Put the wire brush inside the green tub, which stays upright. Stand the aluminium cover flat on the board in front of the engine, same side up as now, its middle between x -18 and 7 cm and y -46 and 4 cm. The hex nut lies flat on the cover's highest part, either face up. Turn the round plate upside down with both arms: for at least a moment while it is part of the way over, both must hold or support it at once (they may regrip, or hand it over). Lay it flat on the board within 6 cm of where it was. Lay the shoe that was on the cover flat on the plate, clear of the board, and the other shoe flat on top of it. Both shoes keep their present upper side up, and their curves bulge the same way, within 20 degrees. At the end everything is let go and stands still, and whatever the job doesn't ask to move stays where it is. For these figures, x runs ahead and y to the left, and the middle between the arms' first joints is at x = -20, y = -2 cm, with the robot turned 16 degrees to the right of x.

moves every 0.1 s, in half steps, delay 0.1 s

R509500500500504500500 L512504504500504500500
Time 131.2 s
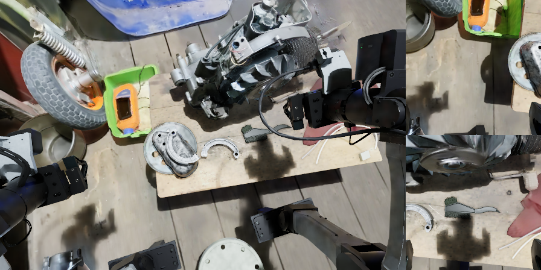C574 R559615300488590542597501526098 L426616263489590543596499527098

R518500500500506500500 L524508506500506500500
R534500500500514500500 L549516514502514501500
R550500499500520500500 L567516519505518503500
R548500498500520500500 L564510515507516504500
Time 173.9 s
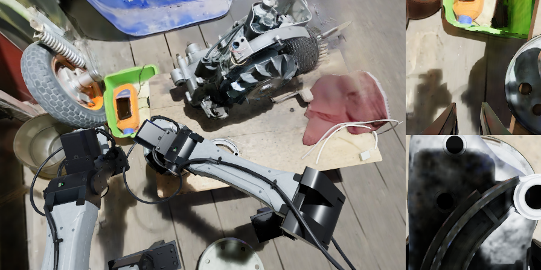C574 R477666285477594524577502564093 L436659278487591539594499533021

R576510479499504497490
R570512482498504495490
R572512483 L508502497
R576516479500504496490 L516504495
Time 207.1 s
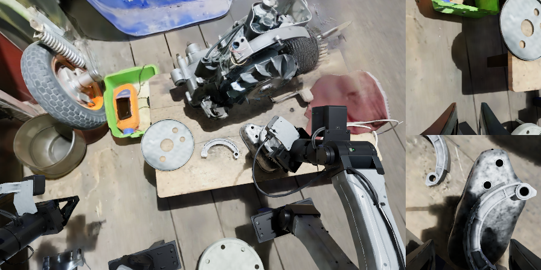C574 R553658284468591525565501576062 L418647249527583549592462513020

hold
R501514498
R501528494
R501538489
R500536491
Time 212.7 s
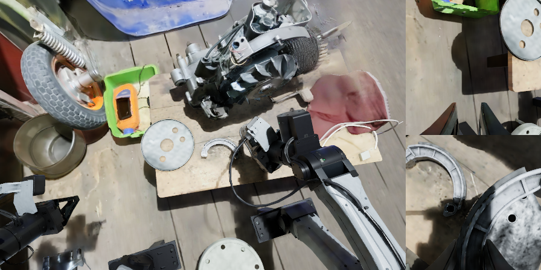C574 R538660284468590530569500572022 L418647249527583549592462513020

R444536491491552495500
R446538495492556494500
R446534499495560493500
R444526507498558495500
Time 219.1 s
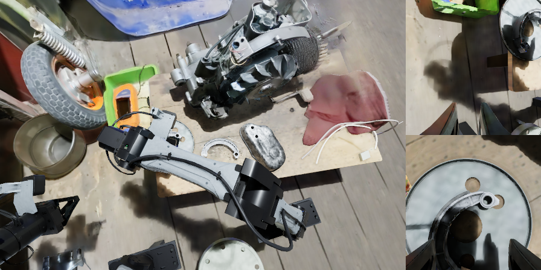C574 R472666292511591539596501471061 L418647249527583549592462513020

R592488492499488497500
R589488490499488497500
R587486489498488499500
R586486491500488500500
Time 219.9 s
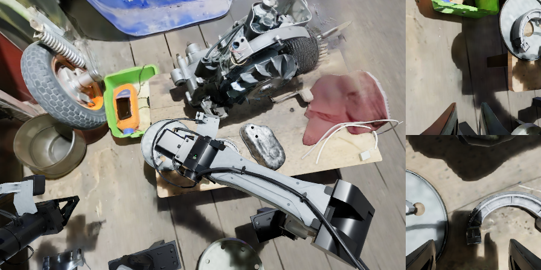C574 R504663287507591541598501482061 L418647249527583549592462513020

R582492489498486499500
R583494487498486499500
R576496488497486501500
R552498491497488501500
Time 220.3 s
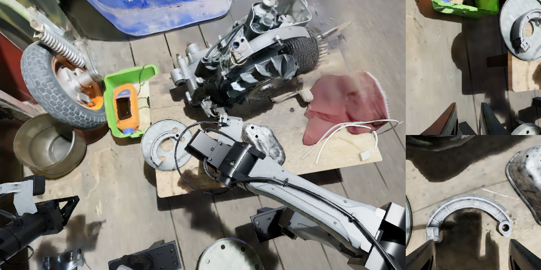C574 R517661285505591542599501486061 L418647249527583549592462513020

R535514493496488498500
R525530495496490498500
R525536495495492497500
R521530495496494500500
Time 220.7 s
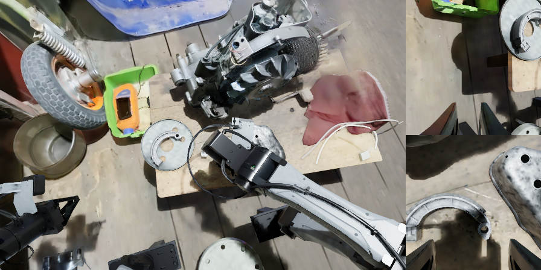C574 R525664284503591542600501491061 L418647249527583549592462513020

R516522495
R513516496
R508516497
R503518499
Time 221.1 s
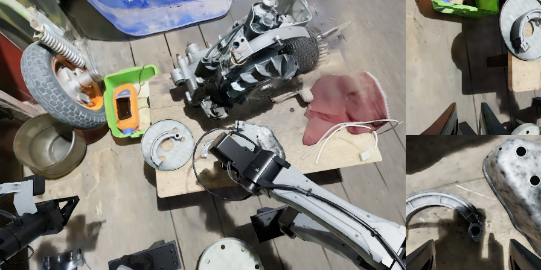C574 R528667284502591542600501492061 L418647249527583549592462513020

R503520499
R503520499
R503516499
R503512499
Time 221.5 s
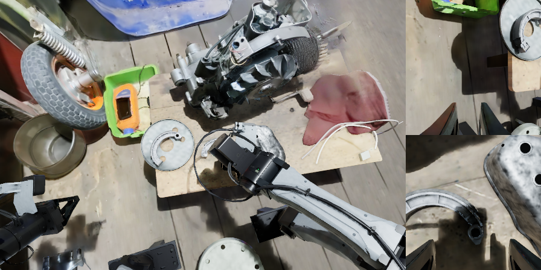C574 R528669284502591542600502493061 L418647249527583549592462513020

R503508499
R503508499
R503508499
R503506499
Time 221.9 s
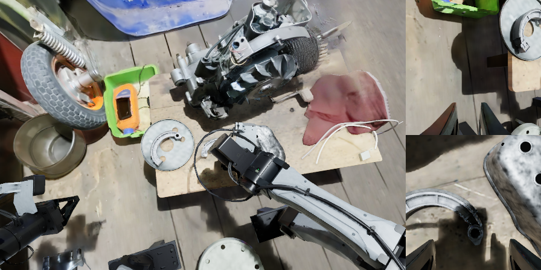C574 R528670284501591542600502493061 L418647249527583549592462513020

R500506500
hold
hold
hold
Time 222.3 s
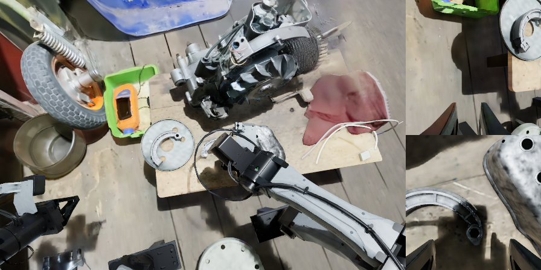C574 R528671283502591541600501493061 L418647249527583549592462513020

hold
R503514499
R506528497
R511538497499502497500
R510538498
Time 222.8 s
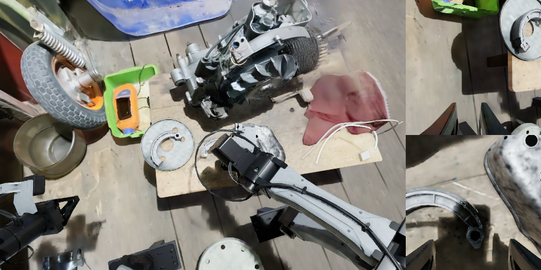C574 R529673284501591541600502493061 L418647249527583549592462513020

R505536498
R505534498
R503530499
R503526499
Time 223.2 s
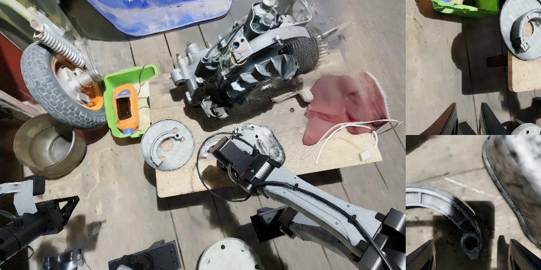C574 R529680283502591541600502492061 L418647249527583549592462513020

R502522501
R502520501
R502516501
R502512501
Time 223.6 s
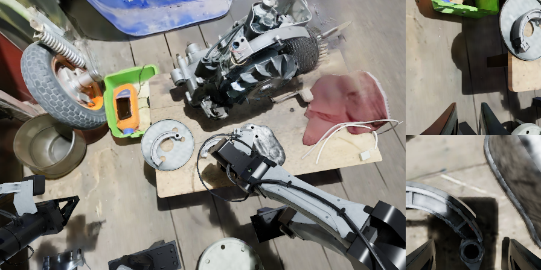C574 R529684284502591541600502492061 L418647249527583549592462513020

R502506501
hold
hold
hold
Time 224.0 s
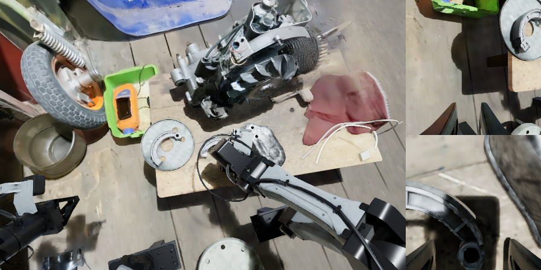C574 R529685284502591540600501492061 L418647249527583549592462513020

R502500501500502500494
R502500501500502500494
R502500501500502500488
R500500500500500500488
R500500500500500500488
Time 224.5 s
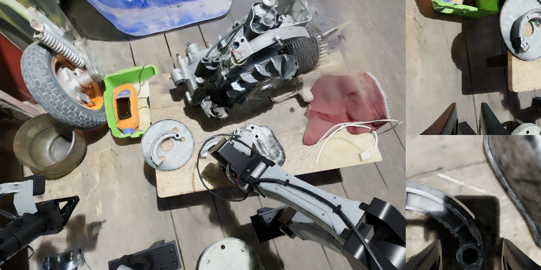C574 R529685284502591540600501492048 L418647249527583549592462513020

R500500500500500500488
R500500500500500500488
R500500500500500500488
R500500500500500500488
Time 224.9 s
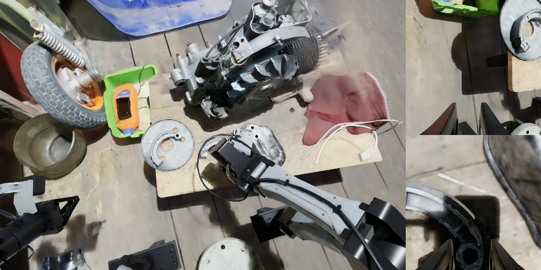C574 R529685284502591540600501492029 L418647249527583549592462513020

R500500500500500500488
R500500500500500500488
R500500500500500500489
R500500500500500500494
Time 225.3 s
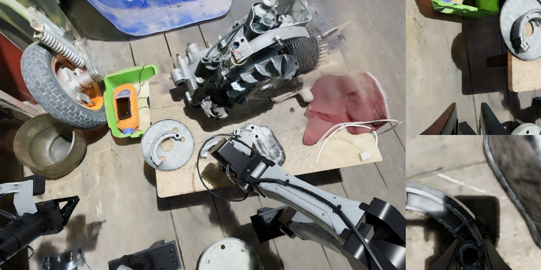C574 R529685284502591540600501492020 L418647249527583549592462513020

R500500500500500500494
R499486502500500500494
R498472504500500500504
R496444507
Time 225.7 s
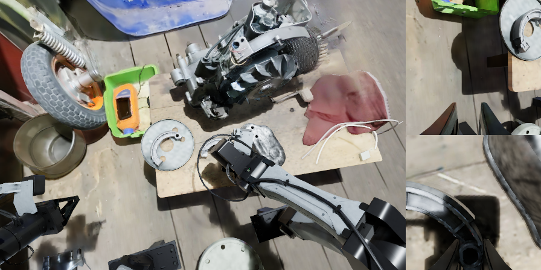C574 R529685284503592540600501492020 L418647249527583549592462513020

R489418512
R481414519509500509500
R470416527511500513500
R477440522511500510500
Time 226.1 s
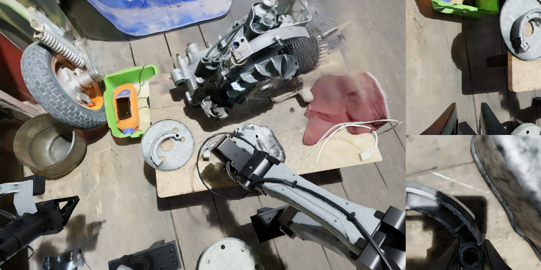C574 R531677283506593537600496492020 L418647249527583549592462513020

R483458516509500509500
R486468513507500508500
R486468513507500508500
R485468515509500509500
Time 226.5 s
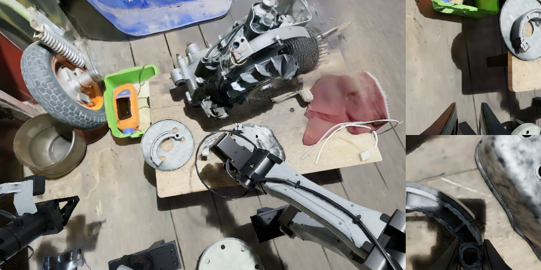C574 R530675283506593537600497492020 L418647249527583549592462513020

R484468514509500509500
R487472511508500506500
R492484507
R496494503
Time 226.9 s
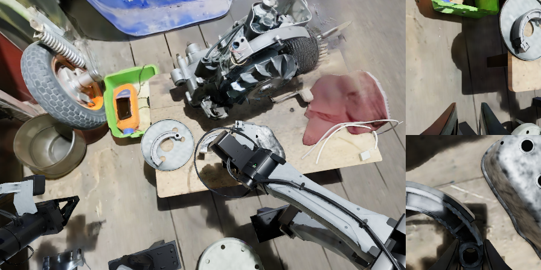C574 R529672285503592540600500491020 L418647249527583549592462513020

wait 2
R493498501500496500500
R487498502500492500500
R467494508500480500500
R448494509500470500500
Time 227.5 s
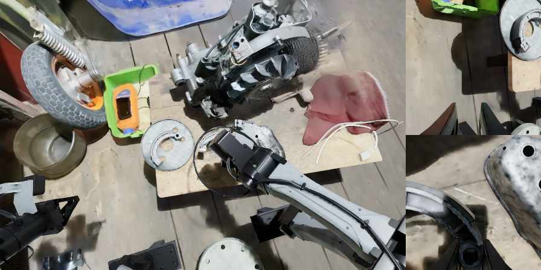C574 R528670286502591541600501493020 L418647249527583549592462513020

R427496510498460499500
R418500507496452498500
R413500507496448498500
R411498506496446498500
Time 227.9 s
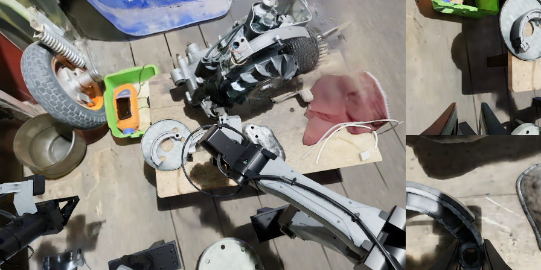C574 R518668288494591542599501510020 L418647249527583549592462513020

R411498506495446497500
R411500506494446499500
R409502509496444500500
R409504509496444500500
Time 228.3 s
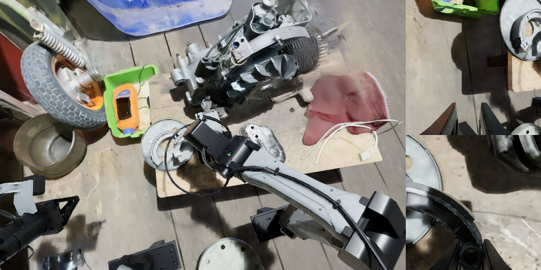C574 R505666292485591539594501534020 L418647249527583549592462513020

R410504512496442500500
R410504512494442499500
R413506516496442500500
R420508515495446502500
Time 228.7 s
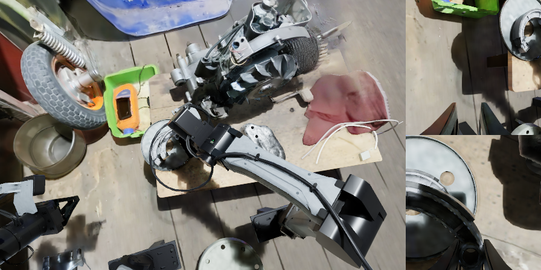C574 R492664296477591535583499556020 L418647249527583549592462513020

R441512505493456501500
R455526499493466501500
R467536499493474501500
R473544500491478500500
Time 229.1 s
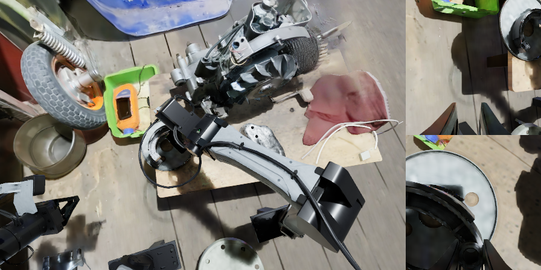C574 R484664299471591531571499570020 L418647249527583549592462513020

R475540500493482501500
R477532501494484503500
R480524499494488503500
R486526497494492503500
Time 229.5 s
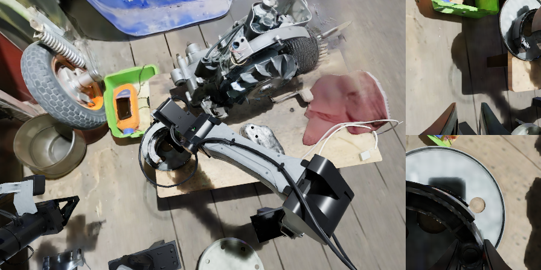C574 R481669299470591527565499576020 L418647249527583549592462513020

R488528496494494503500
R491532495492496503500
R495540493491496500500
R497540489491496500500
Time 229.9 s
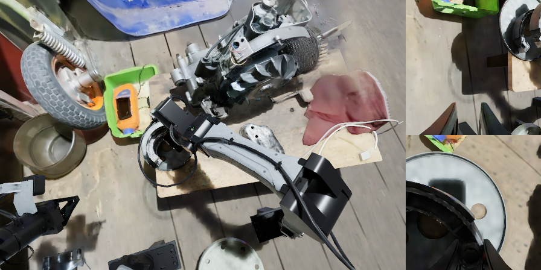C574 R480669300468591528564498577020 L418647249527583549592462513020

R499534488491496500500
R502532488489496499500
R503534486489496499500
R503534486489496499500
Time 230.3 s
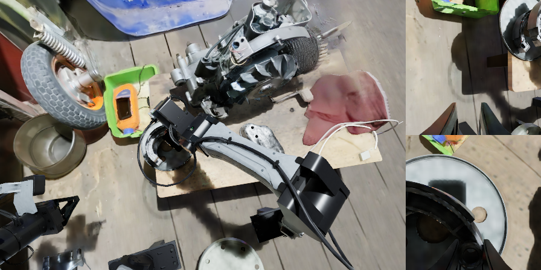C574 R479670301468590529564498577020 L418647249527583549592462513020

R503534486489496499500
R505530487490496497500
R503520490494498499500
R500508496
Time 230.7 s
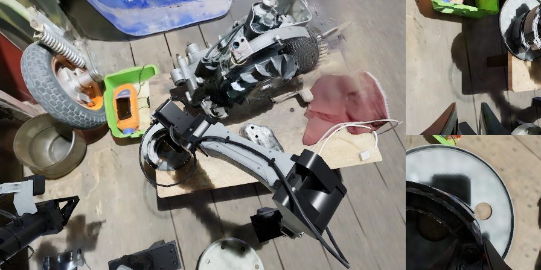C574 R479673299468592525563501578020 L418647249527583549592462513020

hold
hold
hold
hold
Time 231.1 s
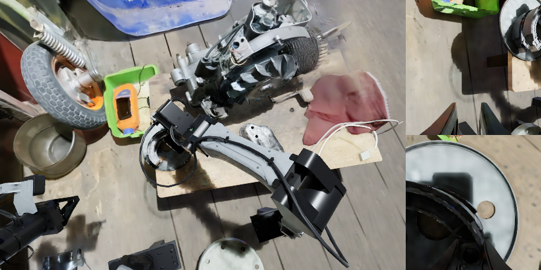C574 R479674299468592524563502578020 L418647249527583549592462513020

R501504503
R503506504500498500500
R504510502
R504512502
R501514498
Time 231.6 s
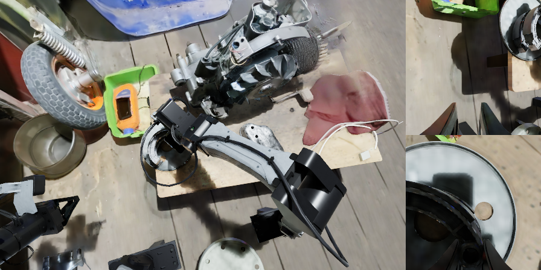C574 R479674299467591524562502578020 L418647249527583549592462513020

R501512498
R501510498
R500506500
R500504500498500499540
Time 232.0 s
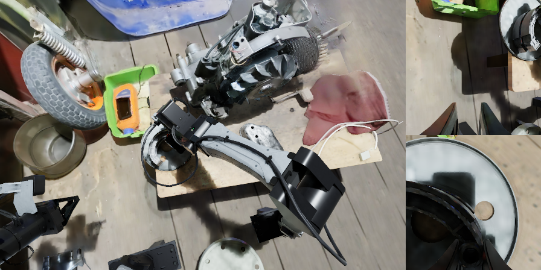C574 R479676299467591524562502578020 L418647249527583549592462513020

R500502500500500500540
R500502500500500500523
hold
R503504499
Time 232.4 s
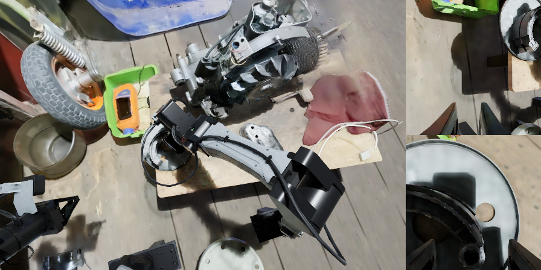C574 R479676299466591523562503579061 L418647249527583549592462513020

R503504499
R503504499
R503504499
R503504499
R503504499
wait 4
R495490506
R487478511
R490436511
R490392511504502502500
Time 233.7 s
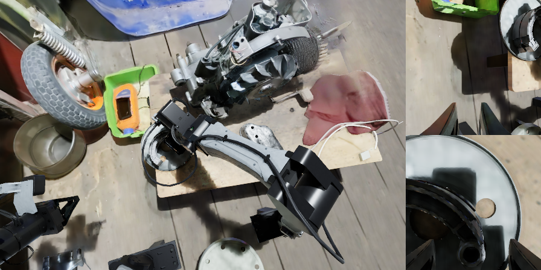C574 R480676299469593521562503578061 L418647249527583549592462513020

R515392506510514507494
R539404502514524512494
R557424494513530509495
R575452490511536506489
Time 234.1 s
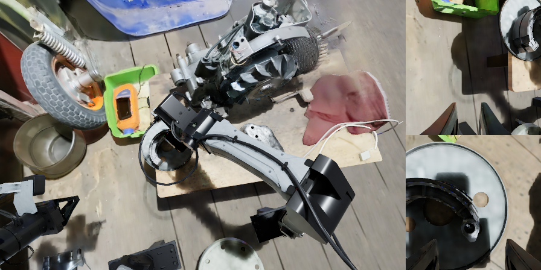C574 R482667298470593522564503577056 L418647249527583549592462513020

R586474486510540503490
R582480489510540503500
R581476495513542505492
R582474498515544506494
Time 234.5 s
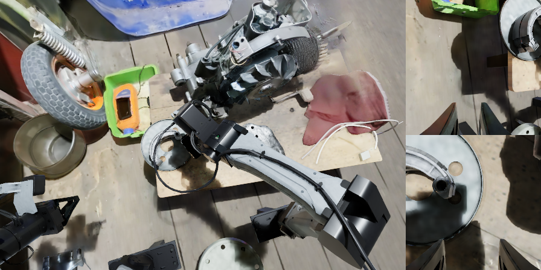C574 R496664294475592530577500564043 L418647249527583549592462513020

R580476499513542505500
R581478504513542505494
R586480509513544505494
R579482509513540505500
